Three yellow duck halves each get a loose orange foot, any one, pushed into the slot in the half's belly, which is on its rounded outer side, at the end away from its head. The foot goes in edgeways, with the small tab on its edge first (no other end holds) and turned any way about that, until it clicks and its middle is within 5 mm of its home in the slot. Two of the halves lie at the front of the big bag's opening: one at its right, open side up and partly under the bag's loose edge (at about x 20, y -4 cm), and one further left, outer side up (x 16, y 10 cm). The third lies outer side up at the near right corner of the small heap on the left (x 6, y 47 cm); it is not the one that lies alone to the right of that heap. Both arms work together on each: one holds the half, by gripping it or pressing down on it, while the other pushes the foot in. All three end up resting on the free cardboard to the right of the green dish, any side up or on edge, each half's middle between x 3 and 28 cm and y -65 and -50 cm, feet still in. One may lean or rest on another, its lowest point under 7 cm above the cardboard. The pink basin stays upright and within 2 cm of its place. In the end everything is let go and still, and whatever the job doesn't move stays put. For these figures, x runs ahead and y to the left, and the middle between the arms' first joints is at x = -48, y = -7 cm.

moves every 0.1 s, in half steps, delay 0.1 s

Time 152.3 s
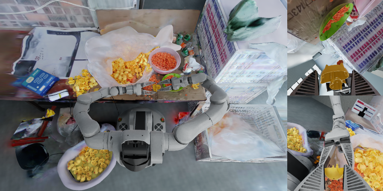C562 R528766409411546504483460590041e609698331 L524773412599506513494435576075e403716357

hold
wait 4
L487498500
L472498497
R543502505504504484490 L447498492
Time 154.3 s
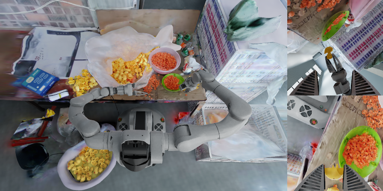C562 R587779412498596527458475587041e616677312 L505772410599506513494435576075e393715352

R591550508504506441490 L482500495
R582562512502504442490e464504597 L481500497
R574572515501506444490e450532614 L481502497
R566596504496506452490 L481502497e485508485
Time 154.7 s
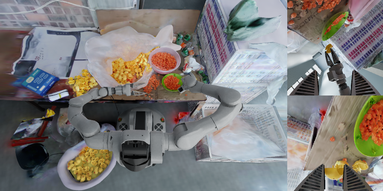C562 R605787416538587530456488589041e610674325 L502772409599506513494435576075e392715351

R560602512498504458490 L481502497e483508484
R531566510499500477490 L487508495
R504530500498498492490 L494506494
R496504507
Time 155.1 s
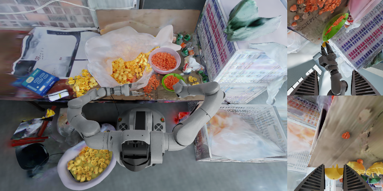C562 R615802417558577527458500591041e601683342 L499772409599506513494435576075e390716349

R496498507
R497498505
R497498505
R498500504
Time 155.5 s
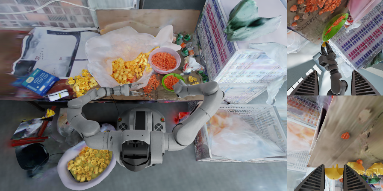C562 R614802418558577527457500590041e600683343 L499772409599506513494435576075e390716349

hold
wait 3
R500510500
R500522500
R499526502
